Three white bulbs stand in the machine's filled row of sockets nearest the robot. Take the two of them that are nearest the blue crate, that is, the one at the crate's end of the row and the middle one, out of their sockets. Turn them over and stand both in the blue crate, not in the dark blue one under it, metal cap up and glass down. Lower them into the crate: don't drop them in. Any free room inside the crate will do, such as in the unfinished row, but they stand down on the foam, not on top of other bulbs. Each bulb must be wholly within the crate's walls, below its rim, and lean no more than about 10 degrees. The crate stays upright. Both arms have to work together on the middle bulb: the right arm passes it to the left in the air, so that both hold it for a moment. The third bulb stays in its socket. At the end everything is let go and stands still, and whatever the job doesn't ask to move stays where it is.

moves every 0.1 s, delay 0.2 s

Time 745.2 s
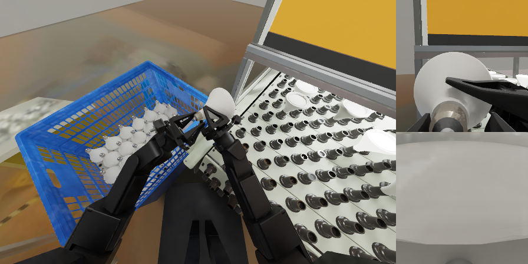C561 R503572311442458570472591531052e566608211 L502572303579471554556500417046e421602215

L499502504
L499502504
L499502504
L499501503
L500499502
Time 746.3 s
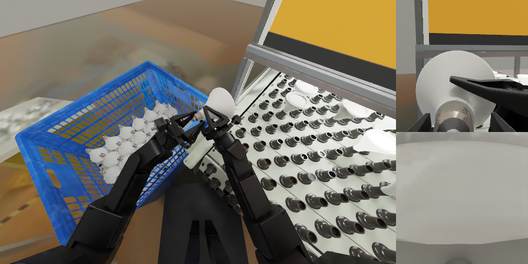C561 R503572311442458570472591531052e566608211 L503572304579472555557500418046e421602217

L500500500500500501470
L501499498500501501478
L501499498500501500478
L500499498500500500478
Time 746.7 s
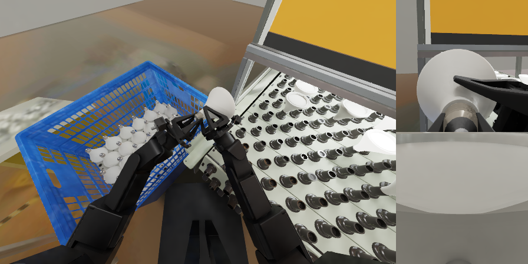C561 R504572311442458570472591531051e566608210 L502572305579472555557499418023e421602217

hold
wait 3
R500500500500500500534
R500500500500500500534
R500500500500500500529
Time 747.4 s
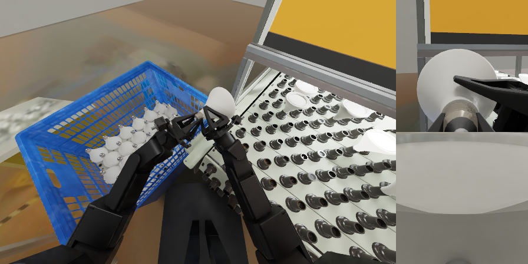C561 R504572311442458570472591531055e566608210 L502573305579473555557500418023e421602217

R500500500500500500508 L499499502
hold
hold
hold
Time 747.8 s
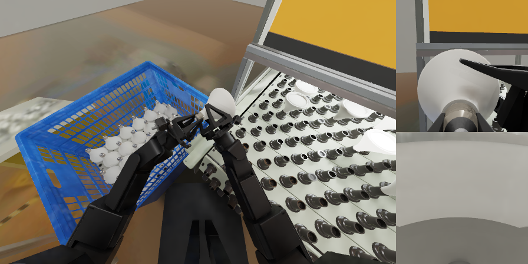C561 R504571311442458570472591531083e567607209 L502573305579473555557500418023e421602217

R504503495
R508506490
R518517478 L493499504498500502490
R526522469 L486500509497500504490
R527524470498501498500 L468501521496500508490
R524520475 L452501533494499513490
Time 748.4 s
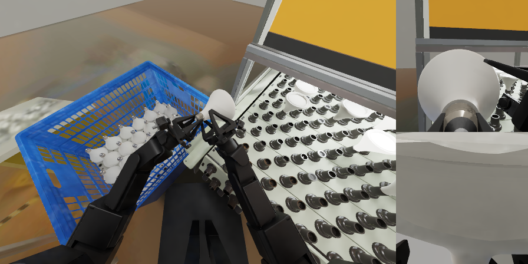C561 R509575303442456568470590532083e571606204 L502574305580477555556497417023e418600219

R516513485 L440502541493497517490
R511512491 L439504541492498517490
R507505496 L442513542490498521490
R504505499 L443521544487498525490
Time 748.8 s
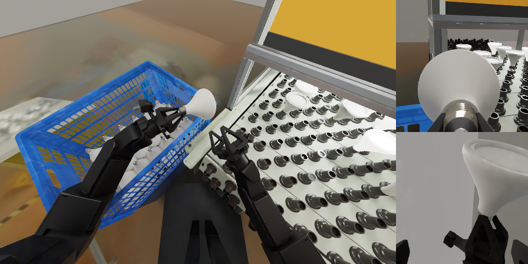C561 R515579295442456569471590533083e577602195 L483577317583501555555497417023e402590228

R503504500 L457535537484498526490
R503504500 L471547530483498528490
R503504500 L490558518481500526490
R503504500 L498560515482500526490
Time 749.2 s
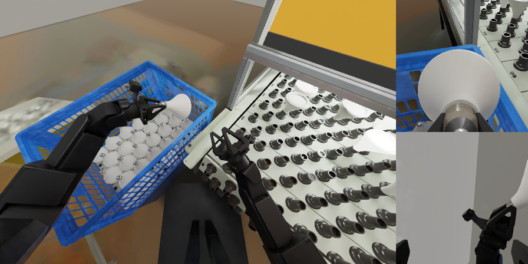C561 R516579295442456569471590533083e577602194 L464591331573545552558500418023e391578240

R502504500 L504562513484500523490
R501503500 L510563510485500519490
L510566505486500517490
L509566504488500515490
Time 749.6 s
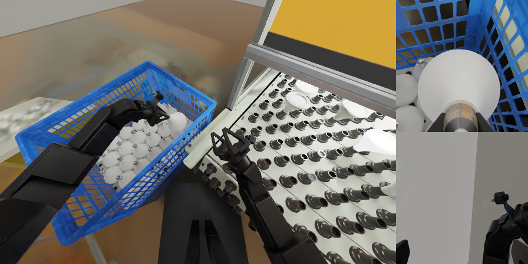C561 R516580295442457569471590532083e578601194 L463617335550579536557501418023e396578253

L508565502491499512490
L509563500492499509490
L507553498493499507490
L505543500494499506490
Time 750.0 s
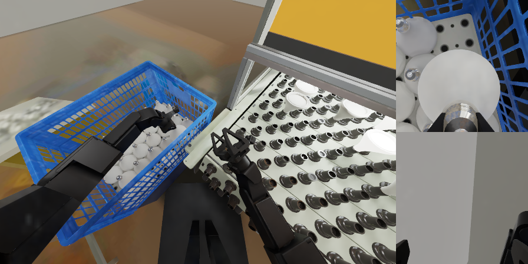C561 R516580295442457569471590532083e578601193 L467644335535591524557500418023e406583261

L503526502497499504490
L503515503498500503490
L502504503
L503498505
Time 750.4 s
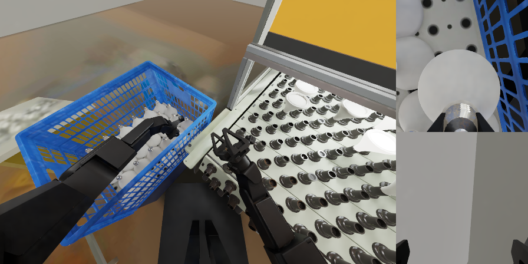C561 R516580295442457569471590532083e578601193 L468658333528594519558499419023e413586264

L502497504
L501497503
L502497503
L502497504
L502497503
L502498502
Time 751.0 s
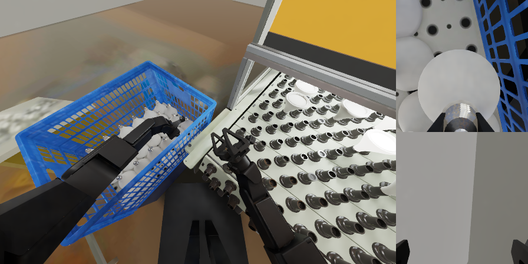C561 R516580295442457569471590532083e578601193 L468658334528594519558499418023e414586265

hold
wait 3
L500507499
L500516499
L500532496
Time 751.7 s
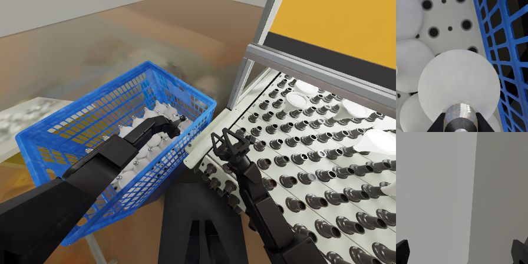C561 R516580295442457569471590532083e578601193 L469658335528594520557500418023e415586266

L499543495
L497540493
L495533494497498501490
L494524497
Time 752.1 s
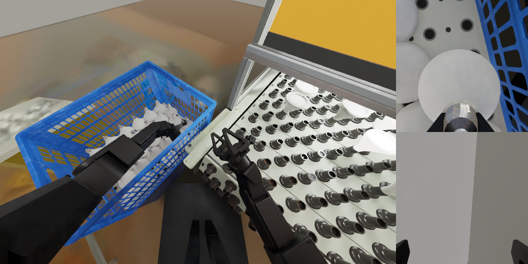C561 R516580295442457569471590532083e578601193 L470672334529594520557500418023e419587268

L497518499
L498516499
L498517498
L498515498
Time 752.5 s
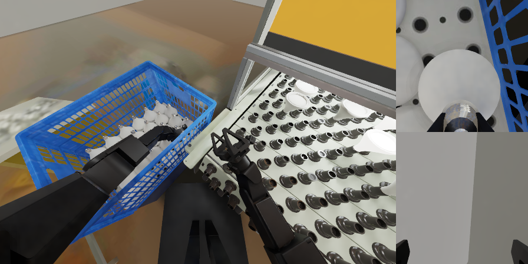C561 R516580295442457569471590532083e578601193 L470680333529594520558499418023e425588271

L498513498
L497507499
L497503499
L497503497
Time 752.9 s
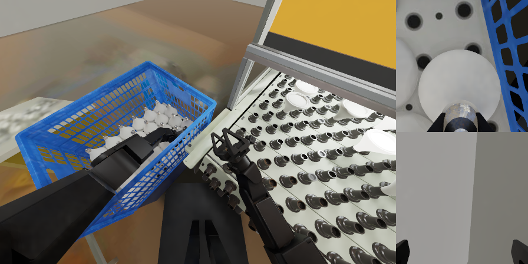C561 R516580295442457569471590532083e578601193 L470684333529594519558499418023e428588273

L497503497
L497503497
L497503497
L497503497
L497503497
L497503497
L497502497
L496502497
L497502497
L497502497
L497502497500500501536
L497502498500500501536
L498501498500500500531
L498500498499500500510
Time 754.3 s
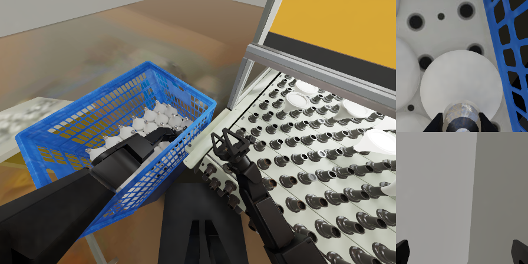C561 R516580295442457569471590532083e578601193 L470684334528594520558500418048e429588274

hold
hold
hold
L498492500
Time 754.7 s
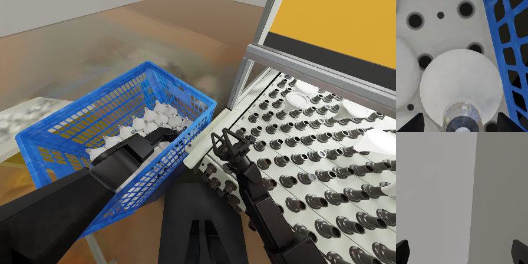C561 R516580295442457569471590532083e578601193 L470684333529594520558500418057e428588274

L498485500
L497463502
L494448502
L493434505506501495500
L497428506508501492500
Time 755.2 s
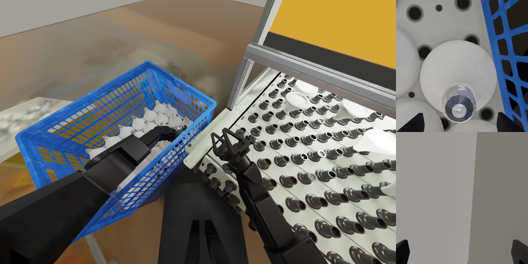C561 R516580295442457569471590532083e578601193 L466675331525595516558498419057e420587268

L497426505510501489500
L495427504511501487500
L491428501511501488500
L489429499511501488500
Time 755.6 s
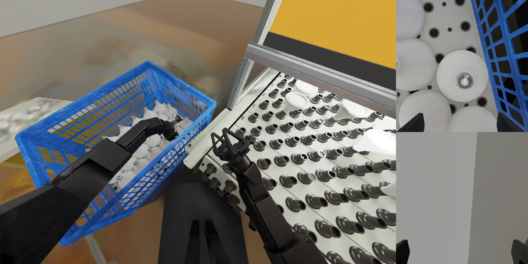C561 R516580295442457569471590532083e578601193 L464649332538589525558498418057e406584258

L486432492510501489500
L481434487508500492500
L475439478507500494500
L474441473507501495500
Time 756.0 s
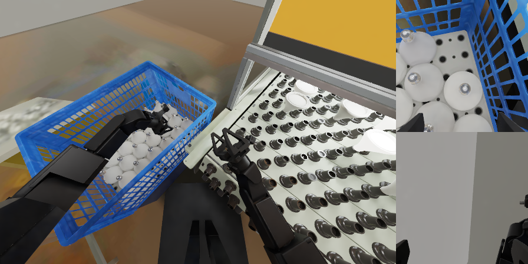C561 R516580295442457569471590532083e578601193 L459624329551579533558497419057e393578248

L470447467505501497500
L469450465504501499500
L471453465504501499500
L473454466504501499500
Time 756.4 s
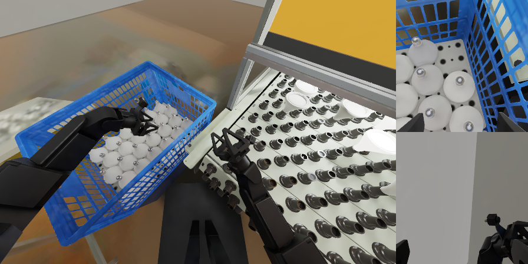C561 R516580295442457569471590532083e578601193 L447604317556574538558497419057e380565234

L478463471503501500500
L482469477503502501500
L490478485
L493485490
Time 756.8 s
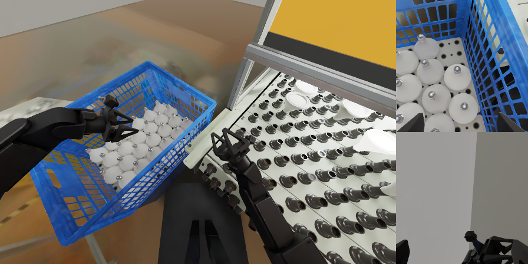C561 R516580295442457569471590532083e578601193 L437590306558571540558498419057e371549222

L499490495
L501494497
L502495499
L502495499
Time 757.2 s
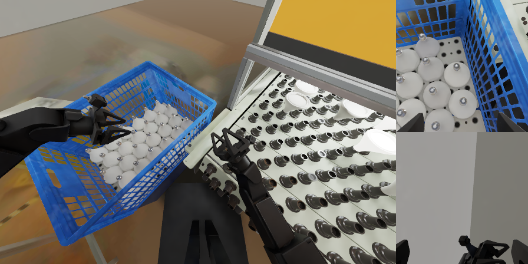C561 R516580295442457569471590532083e578601193 L435587304557571540558499419057e369543219

L502495499
L502495499
L501496499
L500498499
hold
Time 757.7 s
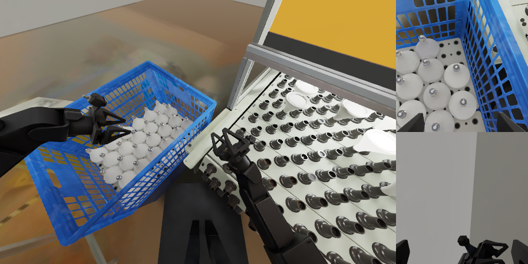C561 R516580295442457569471590532083e578601193 L436586304558571540558500418057e369543219

hold
hold
hold
hold
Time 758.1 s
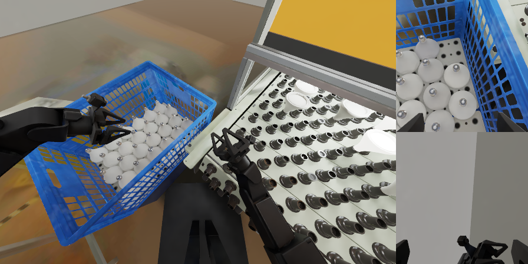C561 R516580295442457569471590532083e578601193 L436586304558571540558500418057e369542219

hold
hold
hold
hold
